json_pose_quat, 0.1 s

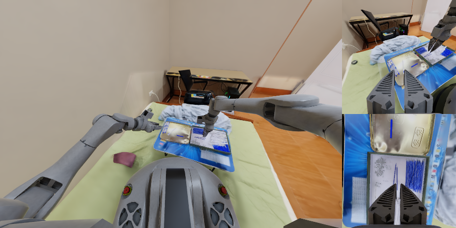R 548 -270 38, 0 0 -100, 98 -19 0, 13. L 543 112 165, 54 -49 -68, -67 -74 0, 33. Base. Camera 43 24 730, 75 0 -66, 0 -100 1
{"right": {"position": [0.548, -0.270, 0.038], "rotation": [0.000, 0.771, 0.637, 0.002], "gripper": 0.013}, "left": {"position": [0.543, 0.112, 0.165], "rotation": [0.143, 0.857, -0.328, 0.371], "gripper": 0.033}, "base": [0.000, 0.000, 0.000]}

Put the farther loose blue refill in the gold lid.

{"right": {"position": [0.548, -0.269, 0.035], "rotation": [-0.001, 0.770, 0.638, 0.001], "gripper": 0.014}, "left": {"gripper": 0.034}}
